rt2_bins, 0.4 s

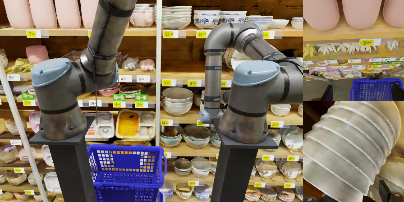R 583 -322 -133, 84 35 -42, -54 64 -55, 58. L 371 363 440, 49 2 -87, -2 -100 -3, 88. Camera -575 -18 399, 90 3 -44, 3 -100 0

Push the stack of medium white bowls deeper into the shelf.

0 128 128 128 128 128 128 97 128 128 128 128 128 128 0
